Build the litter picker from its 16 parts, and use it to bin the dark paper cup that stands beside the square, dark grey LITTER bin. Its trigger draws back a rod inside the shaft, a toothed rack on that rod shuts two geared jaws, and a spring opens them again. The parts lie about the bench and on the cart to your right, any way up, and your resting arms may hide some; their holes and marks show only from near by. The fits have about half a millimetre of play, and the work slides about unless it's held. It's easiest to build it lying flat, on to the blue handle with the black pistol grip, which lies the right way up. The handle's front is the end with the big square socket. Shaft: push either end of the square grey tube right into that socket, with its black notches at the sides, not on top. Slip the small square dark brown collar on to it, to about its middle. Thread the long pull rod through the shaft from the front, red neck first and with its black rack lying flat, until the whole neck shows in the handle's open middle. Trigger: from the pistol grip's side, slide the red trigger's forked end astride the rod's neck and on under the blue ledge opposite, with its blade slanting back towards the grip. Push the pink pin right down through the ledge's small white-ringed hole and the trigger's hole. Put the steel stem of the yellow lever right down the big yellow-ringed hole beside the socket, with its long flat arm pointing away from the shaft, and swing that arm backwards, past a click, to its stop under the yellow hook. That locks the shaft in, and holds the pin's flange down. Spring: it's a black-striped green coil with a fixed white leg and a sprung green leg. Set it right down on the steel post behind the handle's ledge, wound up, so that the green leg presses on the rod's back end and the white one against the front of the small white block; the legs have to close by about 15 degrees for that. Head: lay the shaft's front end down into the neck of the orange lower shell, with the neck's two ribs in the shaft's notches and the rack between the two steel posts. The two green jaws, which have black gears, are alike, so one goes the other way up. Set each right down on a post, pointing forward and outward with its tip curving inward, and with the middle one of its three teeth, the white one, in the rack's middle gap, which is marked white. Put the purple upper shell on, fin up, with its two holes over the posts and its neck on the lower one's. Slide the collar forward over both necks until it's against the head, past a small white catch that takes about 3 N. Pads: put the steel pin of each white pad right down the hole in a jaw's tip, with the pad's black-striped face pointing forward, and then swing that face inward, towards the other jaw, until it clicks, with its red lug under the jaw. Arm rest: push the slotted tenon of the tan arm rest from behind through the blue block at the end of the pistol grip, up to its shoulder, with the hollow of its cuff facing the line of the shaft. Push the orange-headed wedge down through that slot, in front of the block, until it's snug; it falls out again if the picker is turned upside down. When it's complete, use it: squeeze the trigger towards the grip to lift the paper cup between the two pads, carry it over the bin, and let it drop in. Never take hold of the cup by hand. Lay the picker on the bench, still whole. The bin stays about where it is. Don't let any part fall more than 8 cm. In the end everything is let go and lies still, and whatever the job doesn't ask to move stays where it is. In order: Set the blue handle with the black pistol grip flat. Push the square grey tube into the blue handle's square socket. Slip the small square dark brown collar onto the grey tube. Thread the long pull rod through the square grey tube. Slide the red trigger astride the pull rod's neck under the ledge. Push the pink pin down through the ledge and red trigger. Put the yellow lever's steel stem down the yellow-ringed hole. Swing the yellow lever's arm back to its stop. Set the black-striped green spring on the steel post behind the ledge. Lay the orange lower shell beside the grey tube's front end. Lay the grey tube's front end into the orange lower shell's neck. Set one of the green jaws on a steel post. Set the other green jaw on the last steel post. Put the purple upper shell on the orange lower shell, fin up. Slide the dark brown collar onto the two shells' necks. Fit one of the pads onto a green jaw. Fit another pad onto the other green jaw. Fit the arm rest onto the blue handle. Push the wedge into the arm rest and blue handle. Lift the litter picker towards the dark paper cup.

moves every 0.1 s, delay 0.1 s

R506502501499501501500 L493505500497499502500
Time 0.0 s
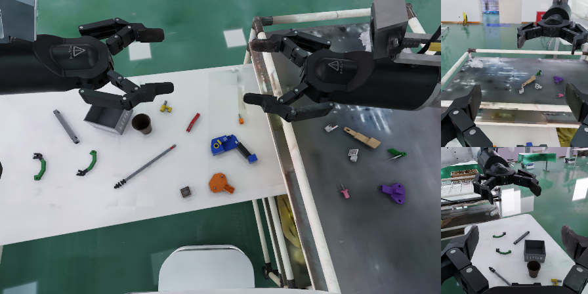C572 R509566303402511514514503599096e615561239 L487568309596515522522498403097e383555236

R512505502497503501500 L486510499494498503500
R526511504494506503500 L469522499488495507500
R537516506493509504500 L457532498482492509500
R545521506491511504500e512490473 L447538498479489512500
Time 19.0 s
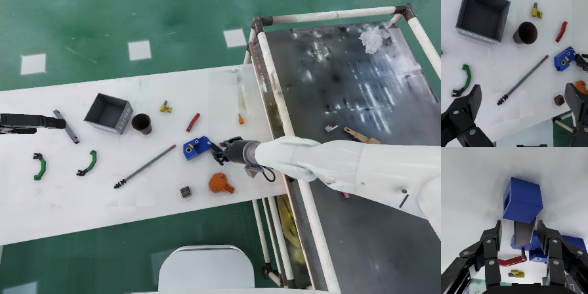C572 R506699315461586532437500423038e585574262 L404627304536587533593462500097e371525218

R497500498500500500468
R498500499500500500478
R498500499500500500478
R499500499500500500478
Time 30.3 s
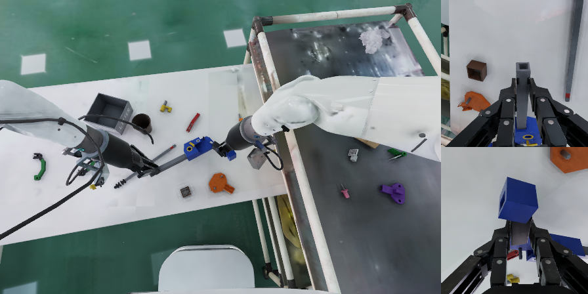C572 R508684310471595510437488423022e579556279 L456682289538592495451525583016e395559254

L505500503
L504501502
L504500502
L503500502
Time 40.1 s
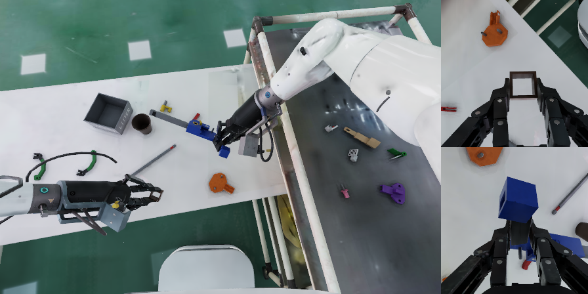C572 R506670310456588485410456505022e570553284 L459667267566574511459548423031e379555217

R492482498483525502490 L475462493524524499490
R493482499483526502490 L475462493524524498490
R493481499484525502490 L474462493526524498490
R498483500483526501490 L475462494528523498490
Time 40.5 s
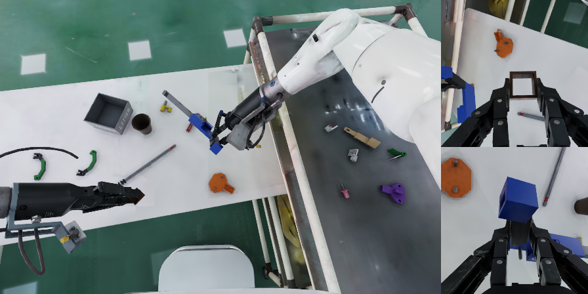C572 R502663309447583482422461548022e569553284 L449652265571569512437570466031e376546212

R497482499483525502490 L476462493529523498490
R497482500482525503490 L476462494530523498490
R497483499481525503490 L482469497526518498490
R497484498480525502490 L489475501521515498490
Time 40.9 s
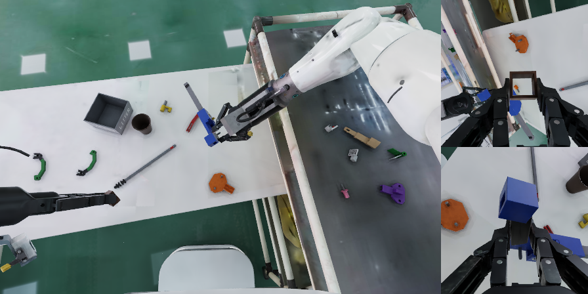C572 R501656310439577483447476582022e574552283 L439638262577562516436574521031e374542209

R497483498480524503490 L501486506513509499490
R497483499480524503490 L509494512506504499490
R498484498478524503490 L511499510
R498484499478523504490 L508501507
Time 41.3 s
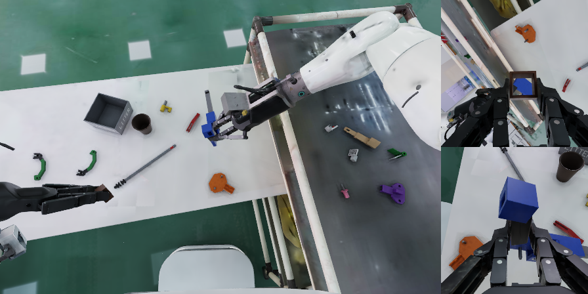C572 R499649309430570484481503598022e579553281 L439633265579559517440569540031e375543210

R497484499478522504490 L505502502
R496483498477522505490 L503501500e498495502
R496483498476521505490 Le498493502
R498484498476521505490
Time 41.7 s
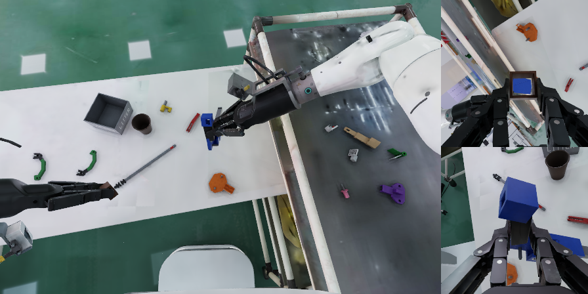C572 R498642310422561487512535593022e582555279 L441633266580558516441570541031e375544211

R496483498476520506490e512506491
R497483498475520506490
R498487498474519505490
R497488497475518506490
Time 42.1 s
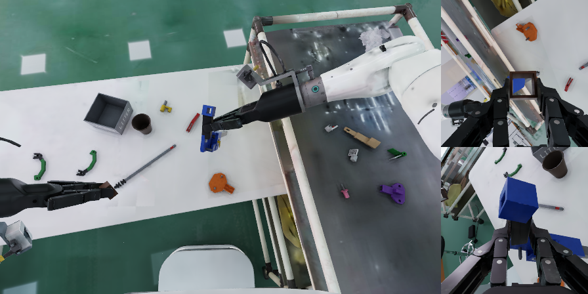C572 R496635310415551491533566567022e586557275 L441633266579558517441569541031e374543212

R497492498475518506490
R497498498475518506490
R497502499474518506490
R497503498474517507490
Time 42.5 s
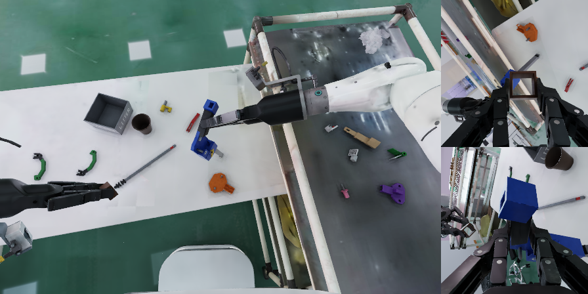C572 R494632310409542497539587529022e590561271 L441633266580558516441570540031e374543212

R497504498474516507490
R495503497474516508490
R494502496474515508490
R496504497474515508490
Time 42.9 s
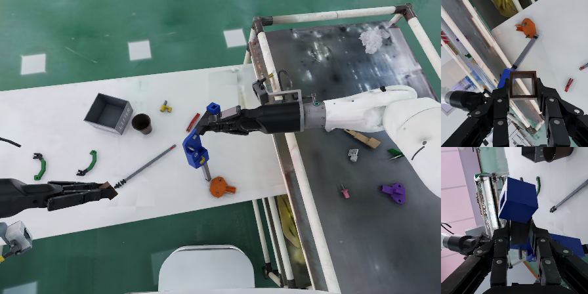C572 R493633310406533505532593485022e590567266 L441633266580558516441570540031e374543212

R497505498475515509490
R496504497475514510490
R496506497475514509490 Le498495502
R493504497475515509490 Le498495502
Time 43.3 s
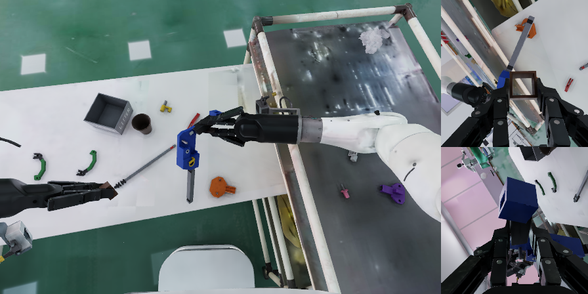C572 R492635311404526514515584447022e591573259 L441633266580558516441569541031e374543212

R496509497475516508490
R501516498475517507490
R500519498476517508490
R498519497476517509490
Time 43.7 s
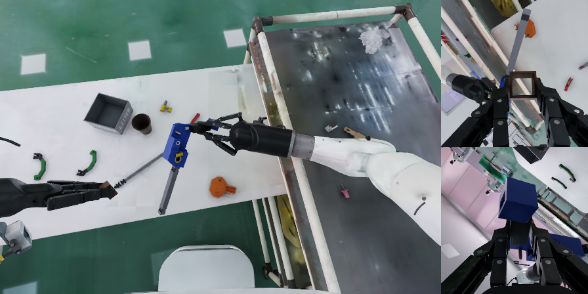C572 R490638311407522528491560421022e596577248 L441633266579559517440569541031e374542212

R497521496476516509490
R496520496476516509490
R496519497478516510490
R495517496479515510490
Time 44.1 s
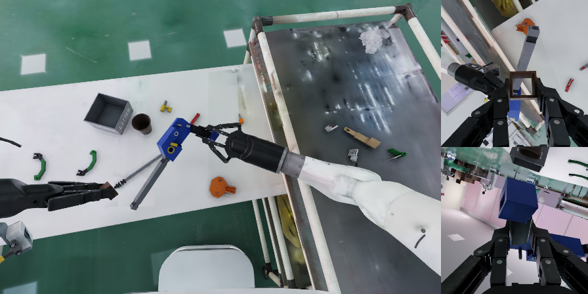C572 R490646311412523542465530411022e596581237 L441633266580558516441570540031e374542212

R495513496484511508490
R494506496490507506490
R497502498495504503490
R496500498
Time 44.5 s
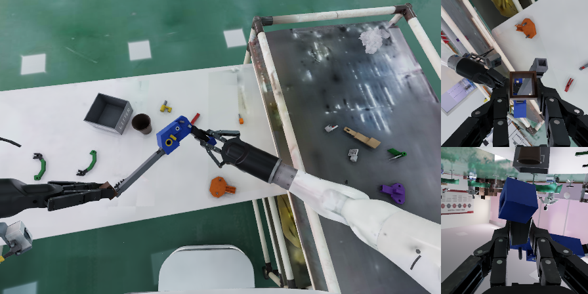C572 R489651311417524550451509413022e595584231 L441633266580558516441570541031e374542212

R498498499
R499499499
R498498499
R498498499
R498498499
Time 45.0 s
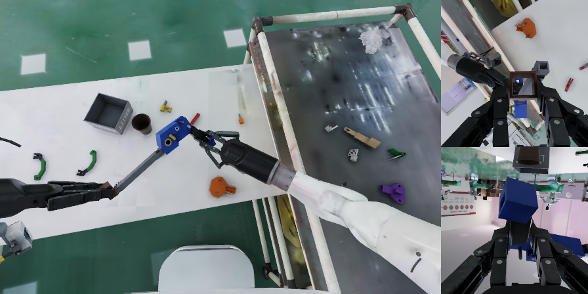C572 R489651311417524550450508414022e595584230 L441633266580558516441570541031e374542212

hold
hold
L497499497
L494498494
L490498490
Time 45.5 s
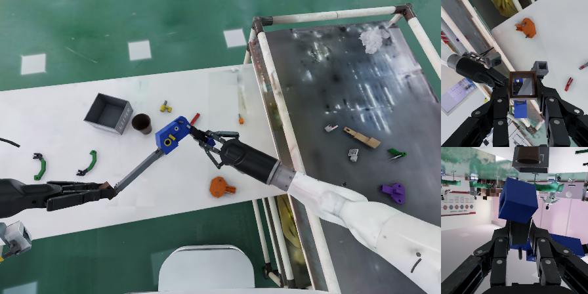C572 R489651310417524550450508414022e595584230 L440633266579558517441569541031e374541212

L488497488
L490503490
L494510493
L498515496
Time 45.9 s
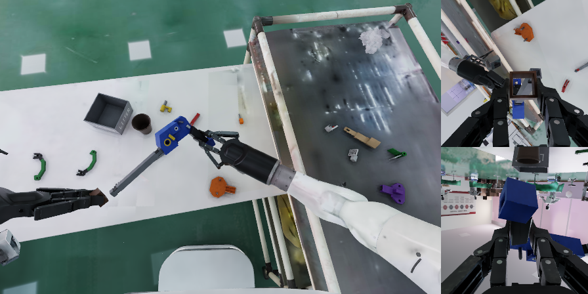C572 R489651310417524550450508414022e595584230 L436634262579559517440569541031e374541211

L500515496
L501512497
L502507497
L502506498
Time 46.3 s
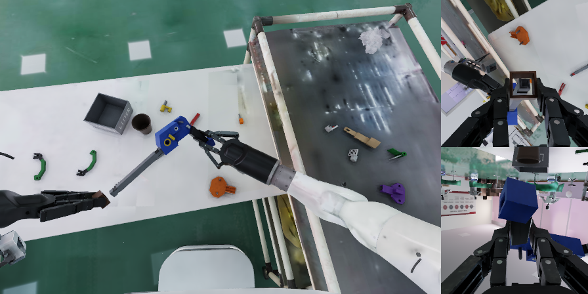C572 R489651310417524550450508414022e595584230 L435639261579559517440569541031e375546213

L501507498
L502508498
L502507498
L502504498
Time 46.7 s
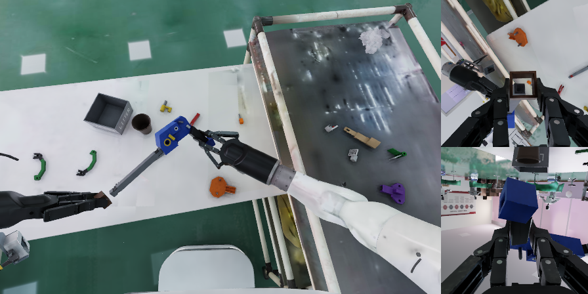C572 R489651310417524550450508414022e595584230 L435641261579559517440569541031e376549214

L503503499
L504502500500500499490
L503501500
L502500499
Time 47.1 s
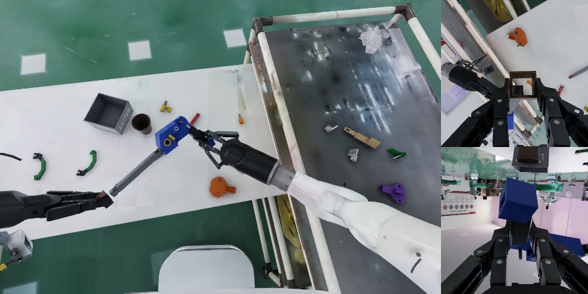C572 R489651310417524550450508414022e595584230 L435642262579558517440569541031e377550214

L502500498
L502500498
L502500498
hold
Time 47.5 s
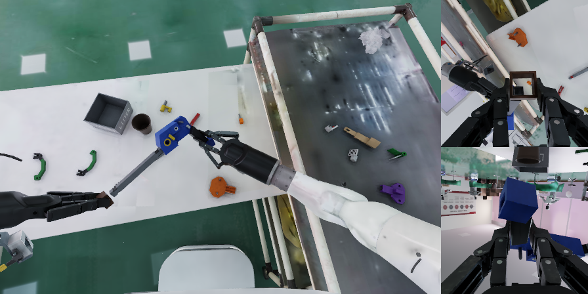C572 R489651310417524550450508414022e595584230 L436642261580558517441569541031e377550214

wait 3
L501500502
L503499503
L504499505
L503499506
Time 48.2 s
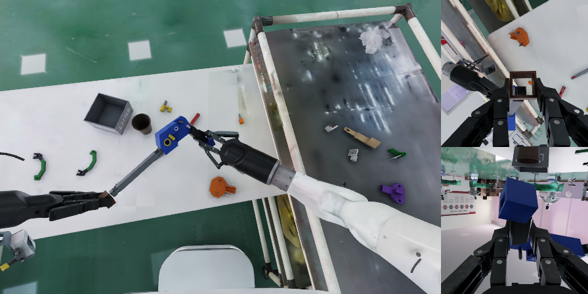C572 R489651310417524550450508414022e595584230 L437642262580558517441570540031e377550214

L501500506
L502500505
L503500504
L502500504
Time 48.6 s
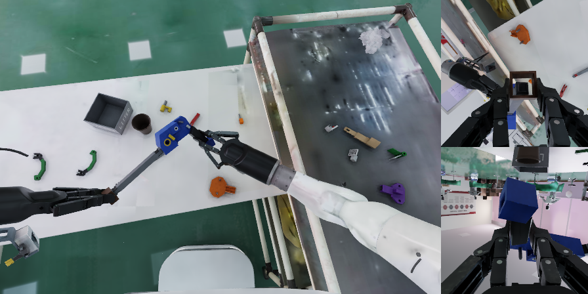C572 R489651310417524550450508414022e595584230 L439642264580557517441570541031e377550215

L501500505
L503500506
L503500503
L502500503
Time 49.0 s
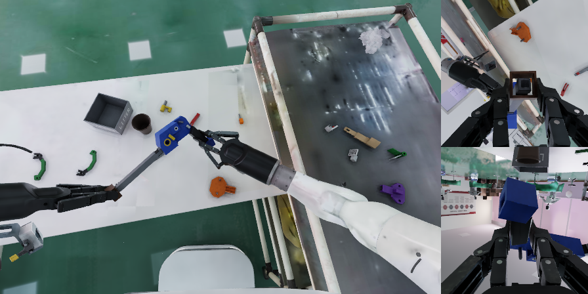C572 R489651310417524550450508414022e595584230 L440641266580557517441570541031e377550215

L502500504
L502500505
L501499504
L501497503
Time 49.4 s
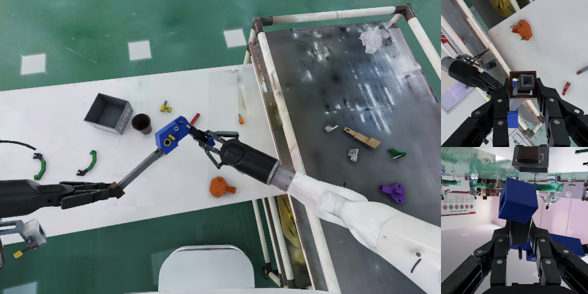C572 R489651310417524550450508414022e595584230 L442641268580557517441570541031e377550215

L500497502
L500496503
L501495504
L501495504
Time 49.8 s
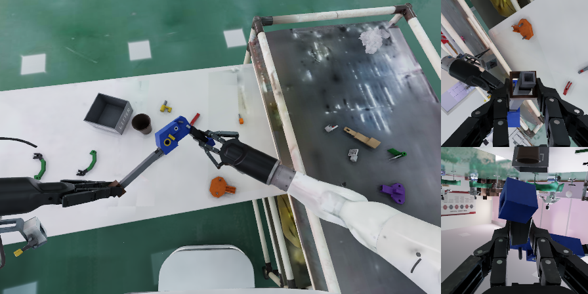C572 R489651310417524550450508414022e595584230 L443639268580558517441570541031e376549215

L500495504500501501490
L501495504e497492504
L501496503
L500496503
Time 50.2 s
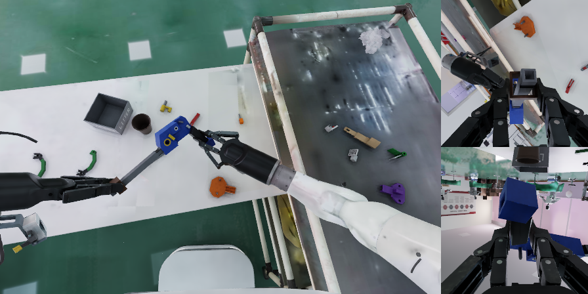C572 R489651310417524550450508414022e595584230 L445637270580558516441570541031e376547216

L501495504
L501495503
L501495503
L501495504
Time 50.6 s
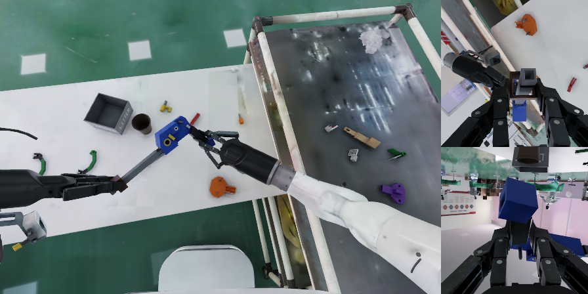C572 R489651310417524550450508414022e595584230 L446635271580558516441570541031e375545216

L501495504
L501496505
L501496506500499501490
L501497505
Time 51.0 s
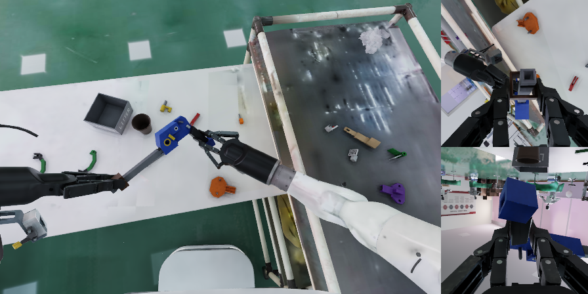C572 R489651310417524550450508414022e595584230 L447634272580558516441570541031e375544216

L501499505
L502501505
L504501506
L505502504
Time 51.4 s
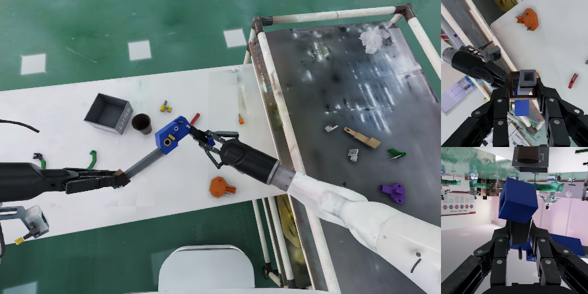C572 R489651310417524550450508414022e595584230 L448633274579559516440570540031e375544216

L505502505
L504503505
L504502505
L504503504
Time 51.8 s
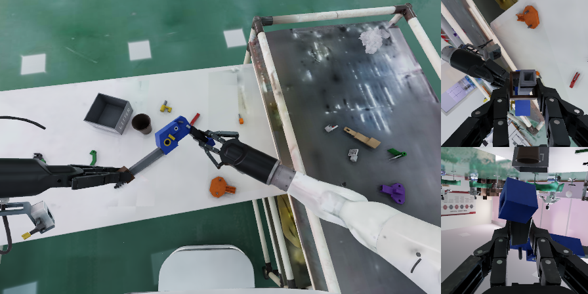C572 R489651310417524550450508414022e595584230 L450633276579559516440570540031e375545217

L505502505
L505502505
L505502505
L504503505
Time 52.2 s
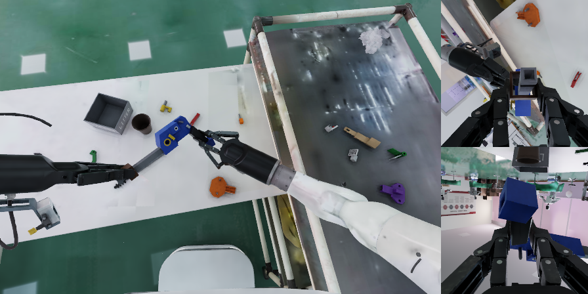C572 R489651310417524550450508414022e595584230 L452634278579559516440570540031e375546218

L504502505
L505502505
L505502505
L504502505
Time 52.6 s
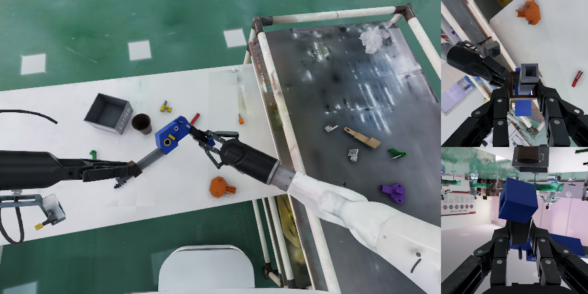C572 R489651310417524550450508414022e595584230 L454634280579559516440570540031e376547219

L503502504
L502502503
L501502501
hold
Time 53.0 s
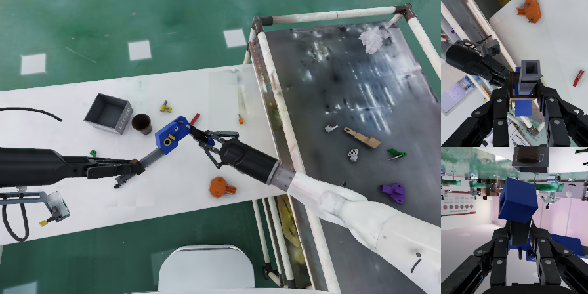C572 R489651310417524550450508414022e595584230 L455635281579559516441570540031e376548220

hold
hold
L504503505
L510505510
L513505513
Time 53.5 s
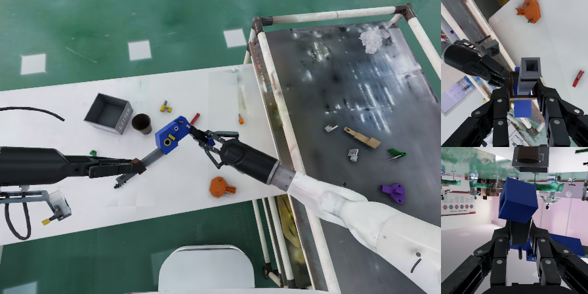C572 R489651310417524550450508414022e595584230 L456636283579559516440570540031e377549221

L512505511
L509505509500501500490
L507504507
L505503505
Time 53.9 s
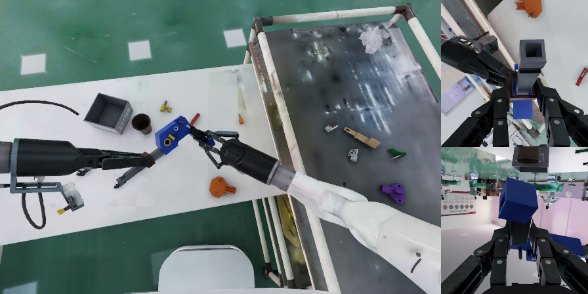C572 R489651310417524550450508414022e595584230 L460637287579559516441569541031e379553225

L504503504
L503504505
L504504506
L504504505
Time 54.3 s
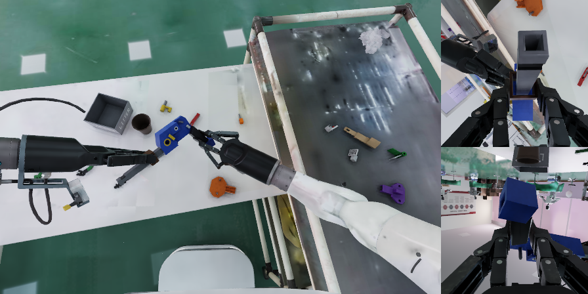C572 R489651310417524550450508414022e595584230 L462638289580559515441570541031e380554227

L502502504
L500502502
hold
hold
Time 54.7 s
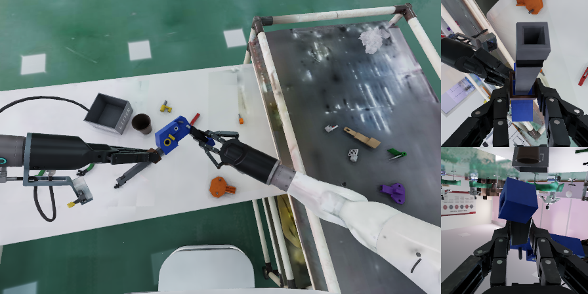C572 R489651310417524550450508414022e595584230 L463639290580559515441570541031e381555228

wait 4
L500499500500500500514
L500499500500500500512
L500499500500500500510
hold
hold
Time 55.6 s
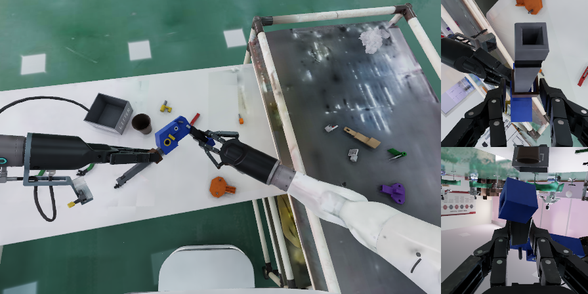C572 R489651310417524550450508414022e595584230 L463639290580559515441570541041e381555228

hold
L495497499
L491494499
L483488498499499500500
L477483498
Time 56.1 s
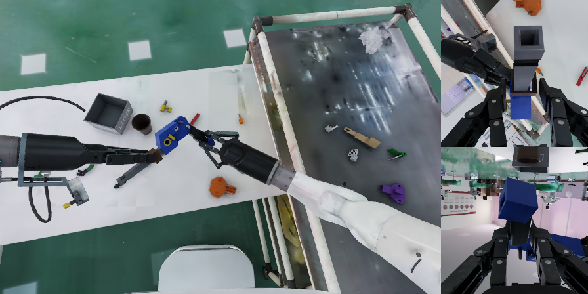C572 R489651310417524550450508414022e595584230 L461638289579559515441570540041e380554227

R500501500 L475486502494491500500
R501502500 L478491506490484499500
R503509503499502496490 L483500510485476498500
R505516505498504493490 L486507514480470498500
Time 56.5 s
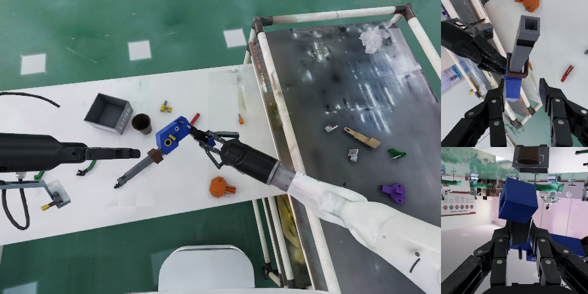C572 R489652311417525550450508414022e595584230 L452634290577560521436574521041e376548223

R511529508495507490490 L490512513477471498500
R515540510493509487490 L492516512475474498500
R515541509491509486490 L497522509473478498500
R514538507490508487490 L501525508471481498500
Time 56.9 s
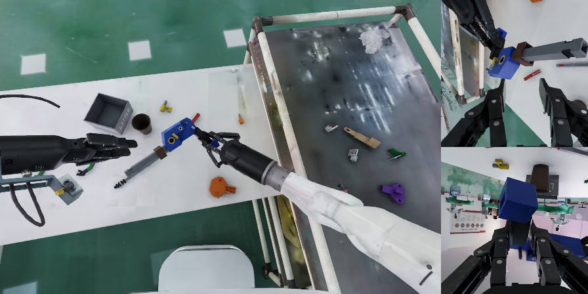C572 R493664314427540556443510418022e596584227 L448639295569567529442574467041e375543221

R514534504488506489490 L505528507470483498493
R514530503486504490490 L506529507470483499493
R514522503483500491490 L507532507469480502495
R516517505482498491490 L508534507468478505500
